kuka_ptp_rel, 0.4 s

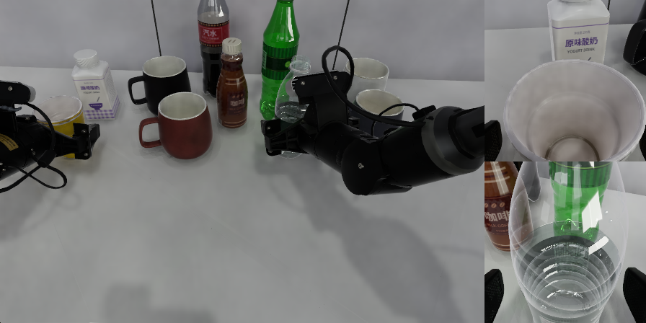R joints 28 108 -47 16 -35 -11, 440 -107 67, 87 31 -39, 34 -94 1, 88. L joints -4 102 -33 -1 -42 1, 426 272 51, 91 -7 -41, -8 -100 -1, 100. Camera 0 -28 398, 72 0 -70, 2 -100 2

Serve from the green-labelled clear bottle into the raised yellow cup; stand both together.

R: PTP_REL {A1 -0.07, A2 0.21, A3 -0.04, A4 -0.19, A5 -0.12, A6 0.13}
R: GRIP(87.5)
L: PTP_REL {A1 0.13, A2 0.08, A3 -0.03, A4 0.18, A5 0.00, A6 -0.09}
